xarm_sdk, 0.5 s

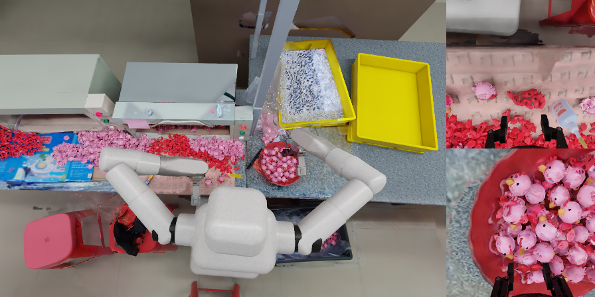R 416 -298 64, 0 0 -100, -15 99 0, 41. L 263 190 78, 9 11 -99, -10 99 11, 49. Camera 21 40 1277, 32 2 -95, 6 -100 1
right.set_servo_cartesian([416.1, -298.3, 63.6, 180.0, 0.1, -171.6])
right.set_gripper_position(496)
left.set_servo_cartesian([262.8, 189.7, 78.3, 173.9, 5.6, -174.8])
left.set_gripper_position(596)

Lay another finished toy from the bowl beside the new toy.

right.set_servo_cartesian([417.3, -298.2, 63.9, 180.0, 0.1, -171.5])
right.set_gripper_position(325)
left.set_servo_cartesian([262.8, 189.8, 78.4, 173.9, 5.6, -174.7])
left.set_gripper_position(612)
